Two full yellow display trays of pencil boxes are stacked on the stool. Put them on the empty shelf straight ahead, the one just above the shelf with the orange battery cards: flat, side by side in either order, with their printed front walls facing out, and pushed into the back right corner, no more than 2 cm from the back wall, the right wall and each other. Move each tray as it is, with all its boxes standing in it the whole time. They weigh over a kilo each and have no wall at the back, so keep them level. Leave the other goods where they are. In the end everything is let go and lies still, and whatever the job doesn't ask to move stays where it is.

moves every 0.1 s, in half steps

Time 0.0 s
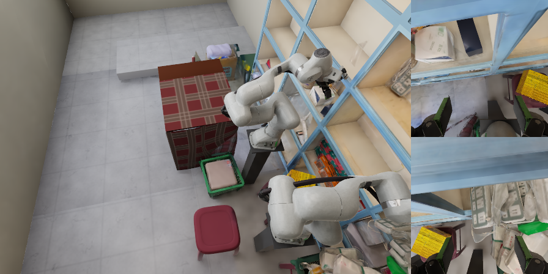C558 R726749303547588502509498400087e576705307 L685746485548587508509504400088e547735446

R484502524492494497460
R469506549484486496460
R457506568480482494460
R448506583477478492460
R441506587479480490460
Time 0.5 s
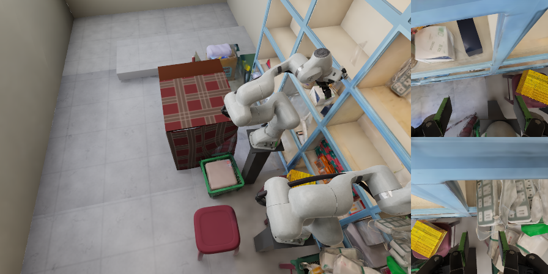C558 R723751313547588498518488402040e573708306 L685746485548587508509504400088e547735446

R441506587479482488460
R443508587481482488467
R447508587481482488481
R449510585483482490493
R451512588485482490500
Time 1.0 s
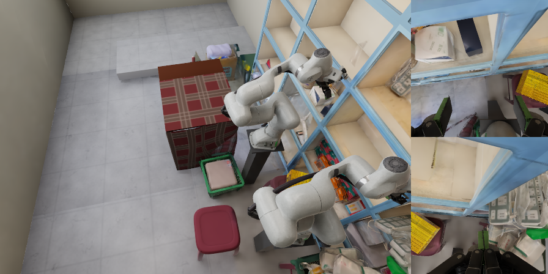C558 R716752328552585492528474408000e568717301 L685746485548587508509504400088e547735446

R453516590485482492500
R453516588487482493500
R456530582488482495500
R458540578488480497500
R463548573490478499500
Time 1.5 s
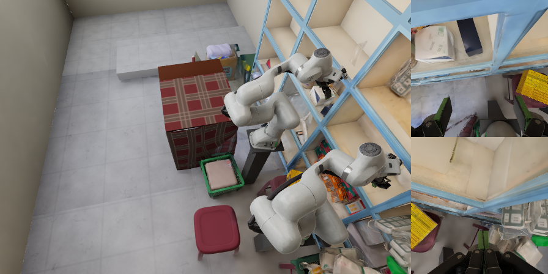C558 R709757345556582489540461417000e568719295 L685746485548587508509504400088e547735446

R469556573492476501500
R472562576492476501500
R476566578492474503500
R476570582492474503500
R476570584491474505500
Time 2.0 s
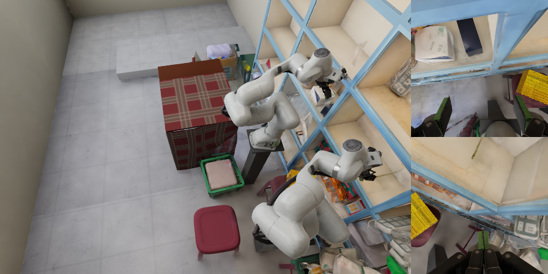C558 R704767357558581491553454429000e571716290 L685746485548587508509504400088e547735446

R476570584493476505500
R474570584491476507500
R474572582491476507500
R474568578493476507500
R480552562495482506500
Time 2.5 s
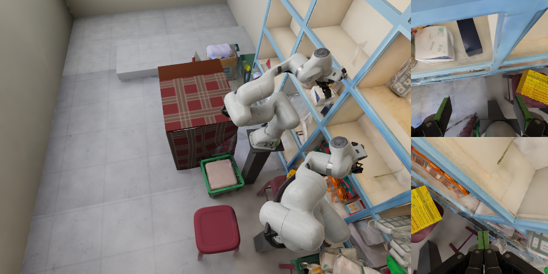C558 R701778369558581493563450441000e578706292 L685746485548587508509504400088e547735446

R481544554497486506500
R483534549497488506500
R483528549500490504500
R486524545500490504500
R488520539500492504500
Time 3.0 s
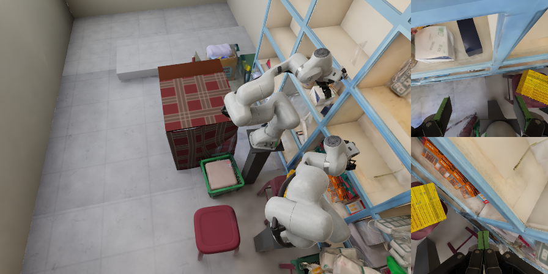C558 R698786377557582496570449450000e583700296 L685746485548587508509504400088e547735446

R491516533500494504500
R493512529
R495510528500496502500
R495510526
R498510524500496500500
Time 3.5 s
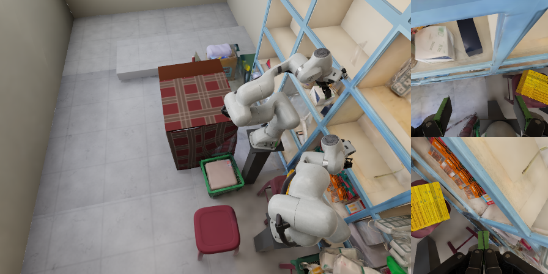C558 R696788380556583496573449454000e585697298 L685746485548587508509504400088e547735446

R500506520
R505502515
R507498513
R507496511
R507494509
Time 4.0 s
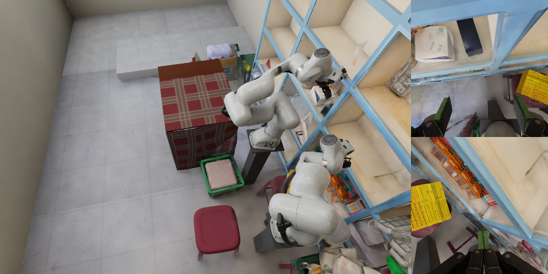C558 R695790381556583497574449455000e586696299 L685746485548587508509504400088e547735446

R507494509
R507496507
R506498505
R502500502
hold
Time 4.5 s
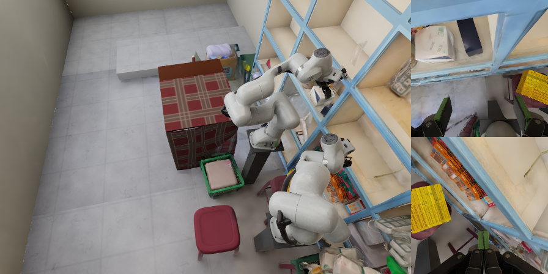C558 R696789382556583497573449454000e586696300 L685746485548587508509504400088e547735446

hold
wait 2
R500502500e502498498
R498506500498500500500e510492501
R494516501494500501500e524482504
R490526503489500505500e541468510
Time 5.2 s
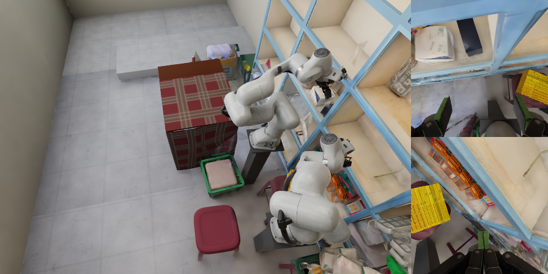C558 R696789382556582496572448454000e587696300 L685746485548587508509504400088e547735446

R483540508487498507500e561456516
R477550510483498510500e580446522
R473560511481496510500e598438528
R471566511479496512500e615436536
R473572511479496512500e628436543
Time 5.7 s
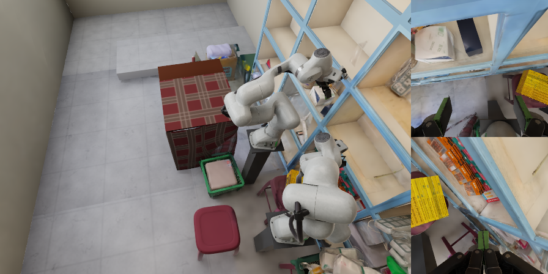C558 R694798384556582489574444462000e600687306 L685746485548587508509504400088e547735446

R475578512477496510500e639442556
R477586512477494508500e648450567
R479592514477492506500e655460580
R480598516478490504500e658474588
R484602517480488502500e657488598
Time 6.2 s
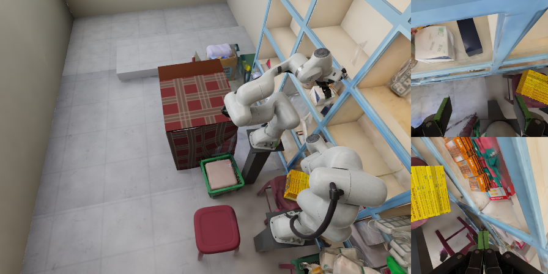C558 R691813386557580483576441473000e624679318 L685746485548587508509504400088e547735446

R486608519482486500500e652504606
R486612519484484498500e646518611
R486616519488484499500e635534614
R484618519490482497500e623546615
R484618519492482495500e612556612
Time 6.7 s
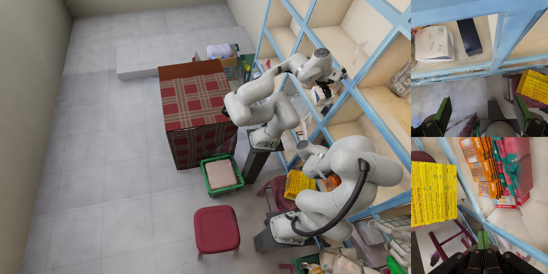C558 R689833390560579485578439485000e648683336 L685746485548587508509504400088e547735446

R482618516496482496500e600564606
R479614514498482498500e586570601
R477608510500482498500e571570593
R477598506500484498500e556568582
R481584504500486496500e541562570
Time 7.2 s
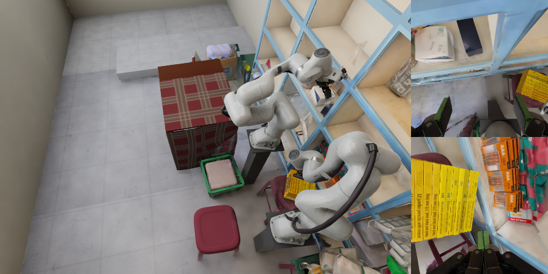C558 R684854393560580493579440492000e664694352 L685746485548587508509504400088e547735446

R484568502500488496500e528554559
R488552501500488496500e516542546
R494532499500490496500e505526531
R500512498499494494500e496512518
R504498496499496494500
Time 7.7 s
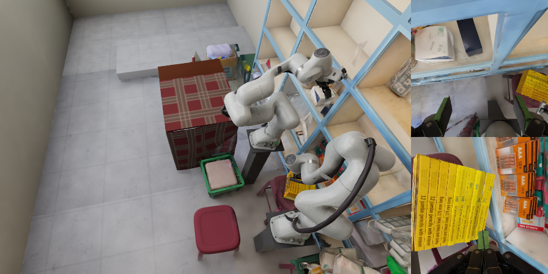C558 R681863393559581496581441495000e669702360 L685746485548587508509504400088e547735446

R506492497499496492500
R507490495499496492500
R507490495499496492500
R505492494499496494500
R503492494
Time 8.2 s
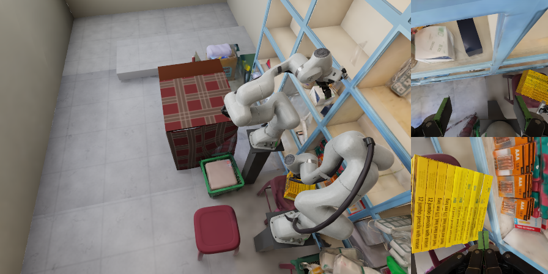C558 R682863394561579497579439496000e668702360 L685746485548587508509504400088e547735446

R503494492
R503494492
R503494492
R500494496
R500492498
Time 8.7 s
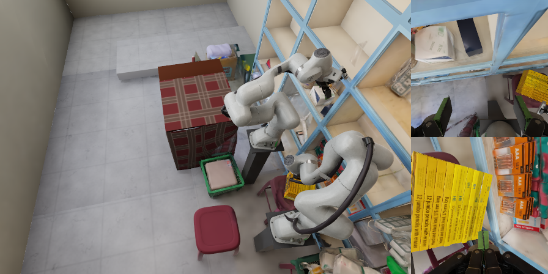C558 R682863393561579496579438497000e668702361 L685746485548587508509504400088e547735446

R500492500
R500494500
R500494500
hold
hold
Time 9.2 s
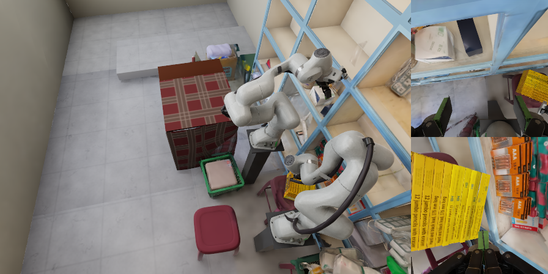C558 R682862393562578497578438496000e667701360 L685746485548587508509504400088e547735446

R496502502
R496504502
R496504502
R496504502
R496504502
R496504502
R498504500
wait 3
R525520494495502506500
R549536491489502509500
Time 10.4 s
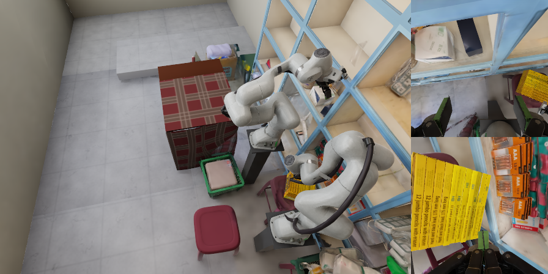C558 R682862393561579497579438496000e668701360 L685746485548587508509504400088e547735446

R566546486485504511500
R582560488482502514500
R588570489480502516500
R581572492480500516500
R581576492480500516500
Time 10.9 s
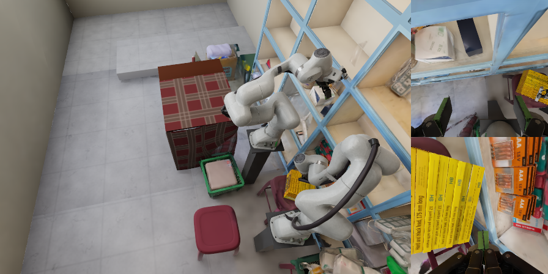C558 R696869389556582487583444499000e676706359 L685746485548587508509504400088e547735446

R579576492480500516500
R575572491480500516500
R577574490478500516500
R578574486478502516500
R574570487478504516500
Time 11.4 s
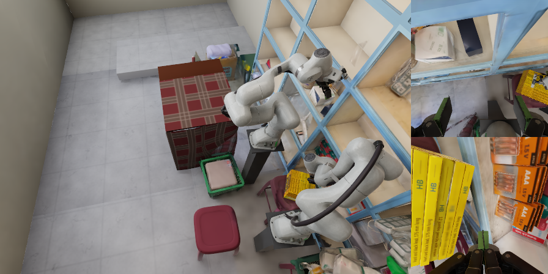C558 R710878388550584479587450504000e686715359 L685746485548587508509504400088e547735446

R551582489476504520500
R531592493474506524500
R513592495474504524500
R504586496474504522500
R500570496478504518500
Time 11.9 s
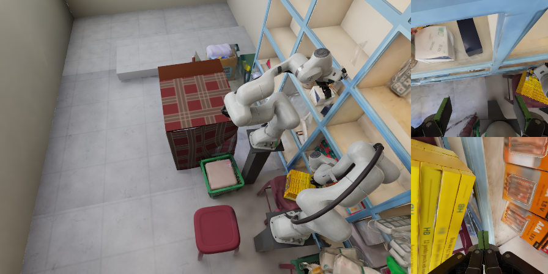C558 R715890387539586467592461506000e693727361 L685746485548587508509504400088e547735446

R498554496482504514500
R492540497485504513500
R488530497485504513500
R470526499488506517500
R454528501490506519500
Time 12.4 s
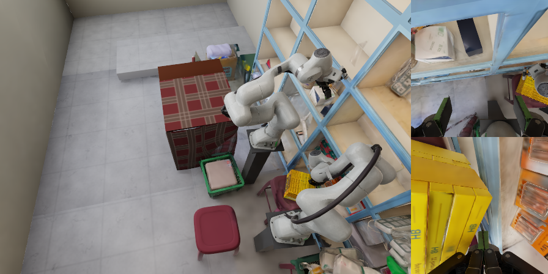C558 R713895389532587463594467506000e695733362 L685746485548587508509504400088e547735446

R441530502492508521500
R436532502494508523500
R431534505493508525500
R425538509495508526500
R416538514496506524500
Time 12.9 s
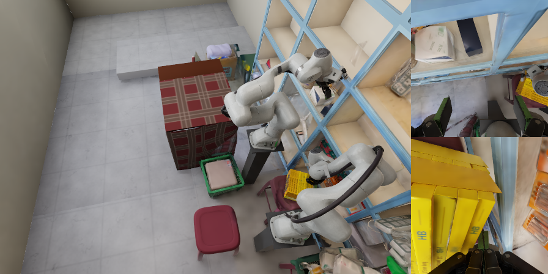C558 R708896390525588461596474502000e696734361 L685746485548587508509504400088e547735446

R408540519496506522500
R403538523496504520500
R399536524496502518500
R401534524494502516500
R403532523495502512500
